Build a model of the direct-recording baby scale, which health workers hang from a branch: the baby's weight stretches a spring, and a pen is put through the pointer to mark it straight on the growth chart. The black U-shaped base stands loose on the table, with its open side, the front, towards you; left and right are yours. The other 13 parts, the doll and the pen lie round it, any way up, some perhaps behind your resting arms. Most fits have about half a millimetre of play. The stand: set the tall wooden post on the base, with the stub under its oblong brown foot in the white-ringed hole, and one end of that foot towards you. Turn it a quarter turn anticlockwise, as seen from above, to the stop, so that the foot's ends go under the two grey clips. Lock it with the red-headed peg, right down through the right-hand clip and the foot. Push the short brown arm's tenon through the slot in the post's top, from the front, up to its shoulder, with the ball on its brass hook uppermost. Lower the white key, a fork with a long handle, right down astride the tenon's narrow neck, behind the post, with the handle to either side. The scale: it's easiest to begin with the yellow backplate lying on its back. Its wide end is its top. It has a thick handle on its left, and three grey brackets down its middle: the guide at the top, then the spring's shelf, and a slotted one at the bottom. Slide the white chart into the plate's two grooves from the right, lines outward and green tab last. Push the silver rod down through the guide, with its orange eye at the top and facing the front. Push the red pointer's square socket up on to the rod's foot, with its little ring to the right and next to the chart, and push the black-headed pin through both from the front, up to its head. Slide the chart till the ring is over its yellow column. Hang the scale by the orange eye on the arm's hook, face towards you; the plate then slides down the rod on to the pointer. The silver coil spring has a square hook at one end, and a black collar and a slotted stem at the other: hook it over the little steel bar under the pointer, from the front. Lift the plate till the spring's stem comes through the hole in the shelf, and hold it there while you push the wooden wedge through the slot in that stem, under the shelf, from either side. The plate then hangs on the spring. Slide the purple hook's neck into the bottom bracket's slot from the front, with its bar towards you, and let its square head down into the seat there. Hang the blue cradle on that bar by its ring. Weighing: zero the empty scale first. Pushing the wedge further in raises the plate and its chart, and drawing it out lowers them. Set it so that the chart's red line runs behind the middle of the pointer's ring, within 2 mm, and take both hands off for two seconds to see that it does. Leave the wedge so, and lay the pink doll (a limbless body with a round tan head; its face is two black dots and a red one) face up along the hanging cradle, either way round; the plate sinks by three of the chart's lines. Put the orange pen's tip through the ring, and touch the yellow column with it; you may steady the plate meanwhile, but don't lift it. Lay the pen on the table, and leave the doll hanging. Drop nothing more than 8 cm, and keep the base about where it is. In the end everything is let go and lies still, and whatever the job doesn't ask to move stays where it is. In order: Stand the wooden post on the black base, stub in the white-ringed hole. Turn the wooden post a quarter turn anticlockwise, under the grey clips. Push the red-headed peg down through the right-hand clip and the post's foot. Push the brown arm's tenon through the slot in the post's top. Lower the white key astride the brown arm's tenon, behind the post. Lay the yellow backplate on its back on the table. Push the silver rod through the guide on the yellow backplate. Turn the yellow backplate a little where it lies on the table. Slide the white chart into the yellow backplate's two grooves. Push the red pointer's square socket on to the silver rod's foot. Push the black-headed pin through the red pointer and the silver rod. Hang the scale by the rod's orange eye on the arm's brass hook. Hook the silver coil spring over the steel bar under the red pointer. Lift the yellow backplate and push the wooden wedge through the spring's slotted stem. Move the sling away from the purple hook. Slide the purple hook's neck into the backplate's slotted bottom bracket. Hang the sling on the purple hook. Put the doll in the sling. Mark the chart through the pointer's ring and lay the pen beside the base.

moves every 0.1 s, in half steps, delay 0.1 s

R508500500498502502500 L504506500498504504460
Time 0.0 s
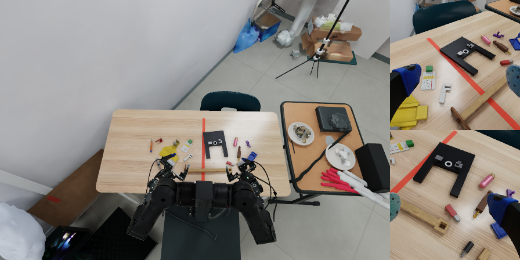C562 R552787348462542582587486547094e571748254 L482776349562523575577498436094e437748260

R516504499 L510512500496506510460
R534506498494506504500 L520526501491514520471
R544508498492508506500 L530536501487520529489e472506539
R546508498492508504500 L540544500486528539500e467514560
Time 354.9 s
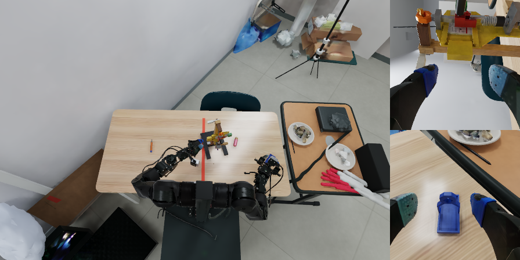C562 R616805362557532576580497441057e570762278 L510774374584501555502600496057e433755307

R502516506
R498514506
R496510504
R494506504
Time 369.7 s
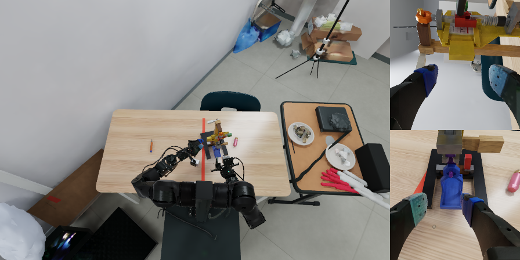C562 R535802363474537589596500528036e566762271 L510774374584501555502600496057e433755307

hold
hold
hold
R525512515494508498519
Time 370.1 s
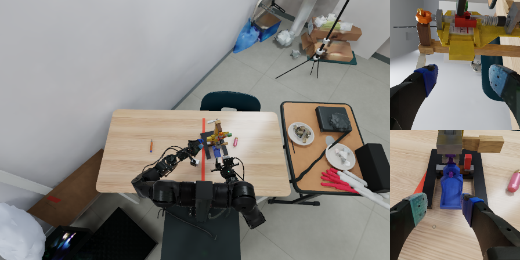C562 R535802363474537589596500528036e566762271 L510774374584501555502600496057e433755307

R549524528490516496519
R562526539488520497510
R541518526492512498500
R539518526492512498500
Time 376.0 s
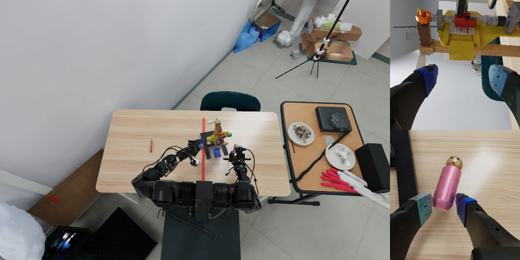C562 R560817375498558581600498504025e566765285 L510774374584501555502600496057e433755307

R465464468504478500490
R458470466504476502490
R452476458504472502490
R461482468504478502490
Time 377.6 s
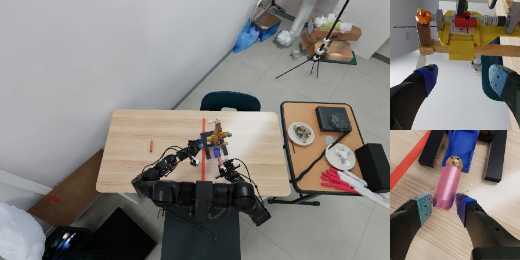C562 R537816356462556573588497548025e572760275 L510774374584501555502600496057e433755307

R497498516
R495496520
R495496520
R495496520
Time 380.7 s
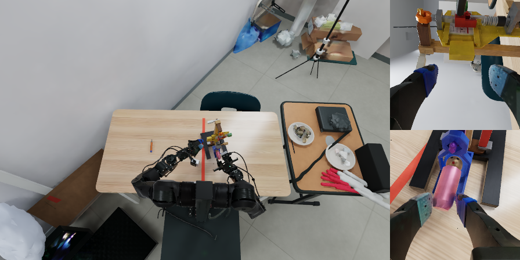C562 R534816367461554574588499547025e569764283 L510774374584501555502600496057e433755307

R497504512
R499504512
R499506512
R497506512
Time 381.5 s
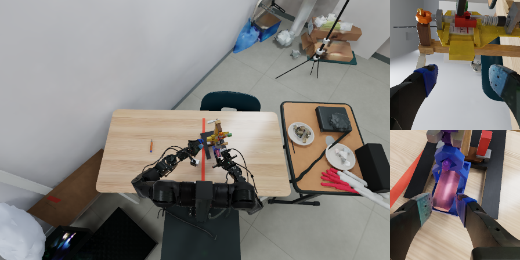C562 R533816372461554574588499547025e567765287 L510774374584501555502600496057e433755307

R498504508
R500504500
R500506498
R500506498
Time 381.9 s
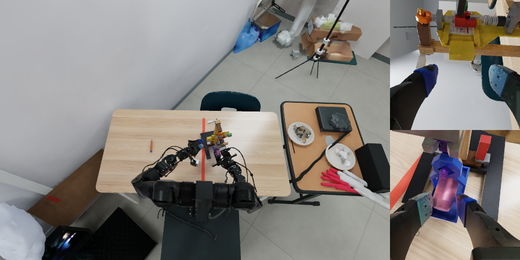C562 R533816374461554574588499547025e566765288 L510774374584501555502600496057e433755307

R500504498
hold
hold
hold
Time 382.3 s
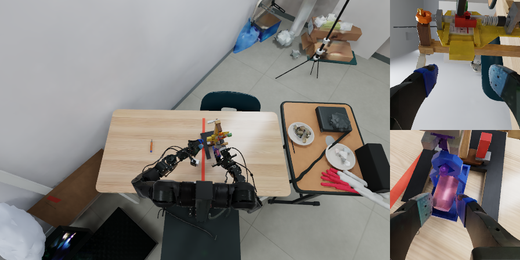C562 R533817373461555574588499547025e566765289 L510774374584501555502600496057e433755307

hold
R502508500
R502514500
R500518500
R500518500
R500516500
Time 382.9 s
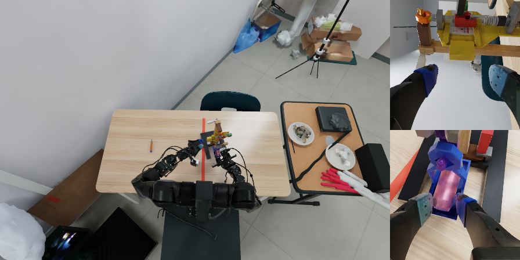C562 R533819374461555574588499547025e565766289 L510774374584501555502600496057e433755307

R502518498
R500514498
R500514498
R502516498
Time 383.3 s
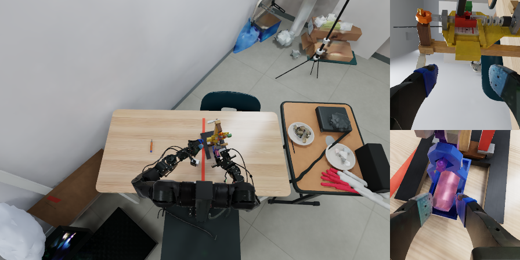C562 R533822374461554575588499547025e564766291 L510774374584501555502600496057e433755307

R502516496
R502512494
R502508494
R502506494
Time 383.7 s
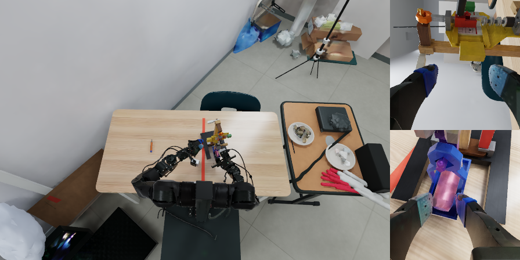C562 R533823374461554575588499547025e564766291 L510774374584501555502600496057e433755307

R502506496
R502506494
R502506496
R502504496
R500504496
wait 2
R502502500500502498514 L492504500496496498487
R502502500500502498508 L484508501492492494487
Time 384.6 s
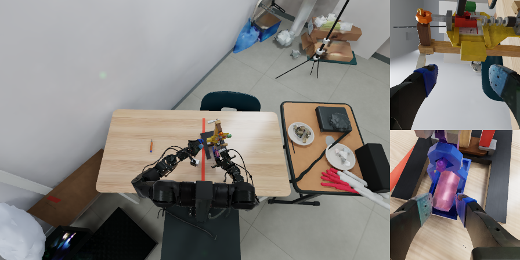C562 R533823374461554575588499547030e564766291 L509775374583500556503600494048e432755306

R500494498500500500506 L464518504483482487492
R502488494 L444528507477474483500
R505480484 L426540507467466479500
R513480471 L412548510459460476500
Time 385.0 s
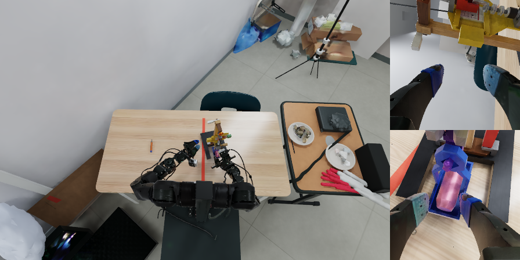C562 R532821372460555574588499548033e565766289 L500779375573500568518596480044e431755302

R517482469 L404550508457456472500
R517482473 L402550508457456472500
R515482481 L402552508457456472500
R513486485 L402550508457456472500e498500462
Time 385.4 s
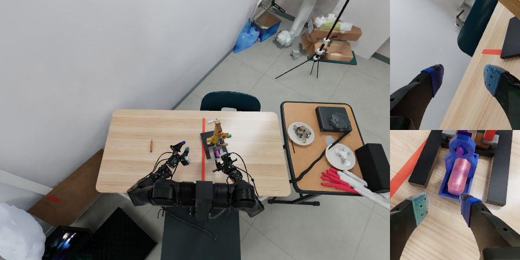C562 R534819365460555573587499548033e568764283 L481789377549511587548579463044e429754295

R510490492 L402552506457456472500e498500466
R508494496 L400550508457454470500
R508496500 L406552506457456472500
R508496502 L402550506457456472500
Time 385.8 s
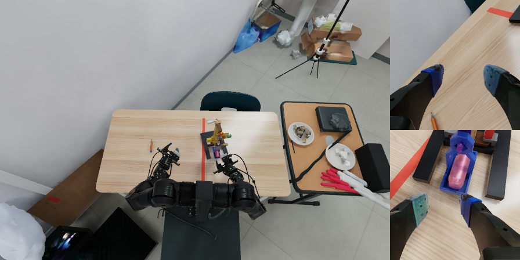C562 R534818364460555573587499548033e569763281 L459801379521535591579548463044e428753290

R506496504 L400550506457456472500
R506496504 L400548508457456472500
R506498504 L402546508457456472500
R508498504 L400540512459456474500
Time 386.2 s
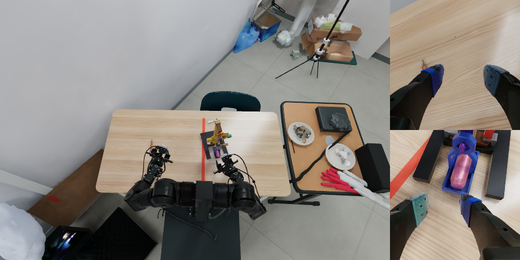C562 R535817364460555574588499548033e569763281 L443810378506558581595521478044e428753291

R506498502 L412532512467462477500
L428528509473468481500
L444524507477476485500
L456520506481480487500
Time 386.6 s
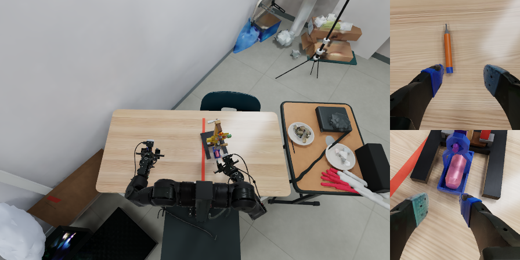C562 R535817364461554574588499548033e570763281 L427817380498575566600503499044e429754297

L470520507488486493500
L484522509494492496500
L496520506
L498514504
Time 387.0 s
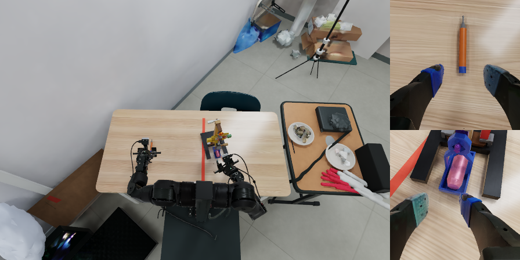C562 R535817364461554574588499548033e570763281 L424821381497578562600500505044e431755300

L498506504
hold
hold
hold
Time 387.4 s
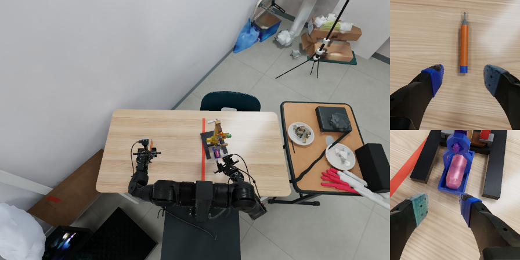C562 R535817364461554574588499547033e570763281 L424821381497578562600500505044e432755302

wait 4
L502512504500502500482
L504524510500502500482
L502530510500500500490
L498526508
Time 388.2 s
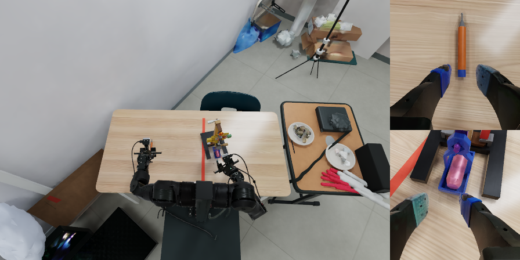C562 R535817364461554574588499547033e570763281 L425825383498578563600500503027e433756304

L496520504
L498512502
L498510502
L498512504
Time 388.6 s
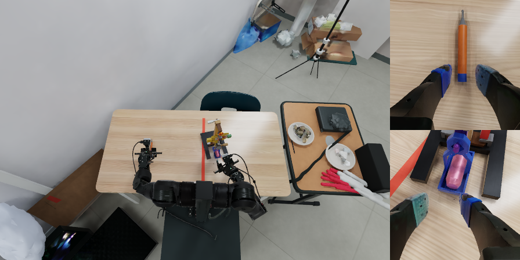C562 R535817364461554574588499547033e570763281 L425828384497578563600500504026e436757307

L498514504
L498514502
L498512502
L498506500500500500474
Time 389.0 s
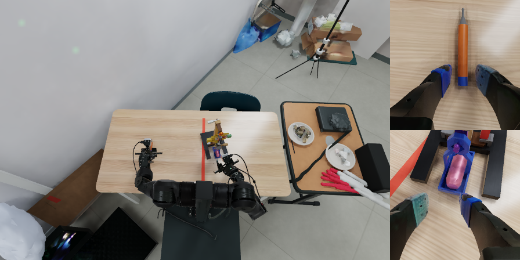C562 R535817364461554574588499547033e570763281 L425831385498578563600500504020e438758310

L498502500500500500474
L498500498500500500488
L498500498498500502491
L498502498498500502491
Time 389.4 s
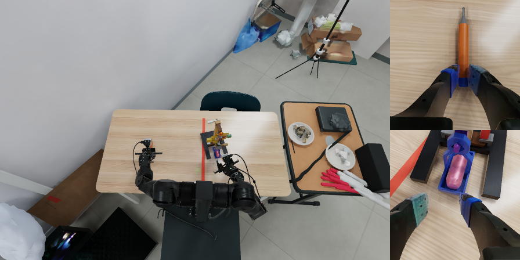C562 R535817364461554574588499547033e570763281 L425831385498578563600500504010e438758310

L498500498500500500491
L500500500
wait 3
R502494502504496500500 L498488500
R506486502508492498500 L500478500
R514468501518482493500 L510458496502502498491
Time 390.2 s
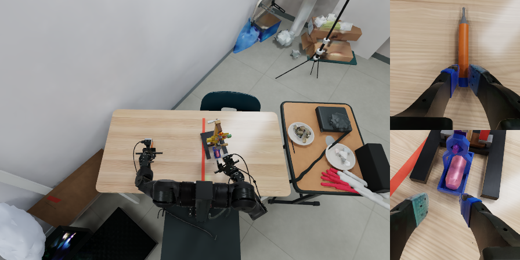C562 R536816364460553575587497549033e572762281 L425829385498578563600500503010e437757308

R520454501524474493500 L520444491502506496491
R530438503532464489500 L561458483506518490491
R536426504539458486500 L599476478509528482491
R540418506545454486500 L617492465507532478491
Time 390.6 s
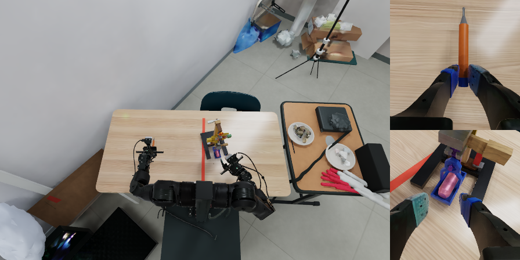C562 R541804364445540573572479566033e580756282 L435821382510576565600493493010e432756301

R542414506547454484500 L615490465507532478491
R546420506543454484500 L615488465507530478491
R544422504541454484500 L617488465507530478491
R540436504535464486500 L618488463507530476491
